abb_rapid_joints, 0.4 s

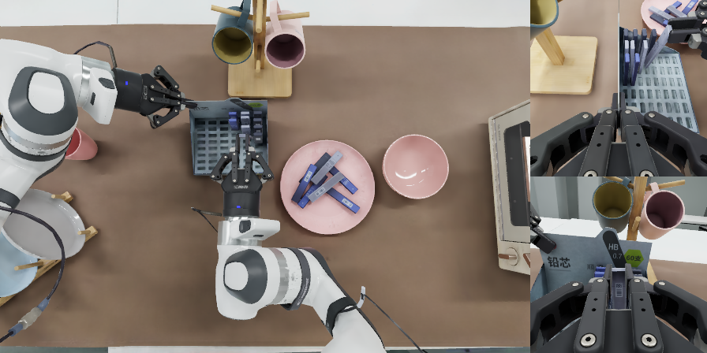R joints 57 27 -10 -112 -114 122 140, 601 44 132, 100 -1 -9, 0 -100 9, 17. L joints -1 29 -12 -91 -52 117 108, 683 157 130, 1 -77 -63, -100 -1 0, 3. Camera 439 -1 854, 12 0 -99, -1 -100 0
T_ROB_R: MoveAbsJ [57.4,26.8,-9.9,-111.7,-114.3,121.9,139.8], vmax, fine, tool0;
T_ROB_R: g_MoveTo 17.5;
T_ROB_L: MoveAbsJ [-1.2,29.4,-12.1,-91.2,-52.0,116.7,108.0], vmax, fine, tool0;
T_ROB_L: g_MoveTo 3.2;

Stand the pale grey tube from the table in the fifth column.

T_ROB_R: MoveAbsJ [57.4,26.9,-9.6,-111.8,-114.3,121.7,140.0], vmax, fine, tool0;
T_ROB_R: g_MoveTo 0.0;
T_ROB_L: MoveAbsJ [-1.3,29.9,-11.8,-90.7,-51.2,116.1,107.6], vmax, fine, tool0;
T_ROB_L: g_MoveTo 0.1;
